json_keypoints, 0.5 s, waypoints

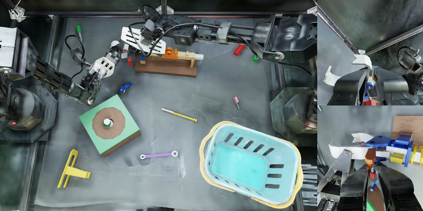R 195 110 93, 10 50 -86, -6 -86 -50, 4. L 220 144 108, 90 -43 -6, -14 -43 89, 5. Camera -248 -5 862, 32 2 -95, 2 -100 -2
{"right": {"points": [183.6, 50.2, 196.7, 196.2, 119.9, 99.1, 194.7, 99.3, 87.1]}, "left": {"points": [111.7, 195.2, 115.1, 218.3, 138.9, 118.8, 221.8, 149.5, 96.8]}}

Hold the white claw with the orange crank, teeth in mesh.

{"right": {"points": [184.4, 51.0, 196.7, 196.7, 119.2, 98.3, 195.4, 102.0, 88.2]}, "left": {"points": [111.5, 195.0, 115.0, 218.6, 139.8, 116.7, 221.4, 148.4, 98.9]}}
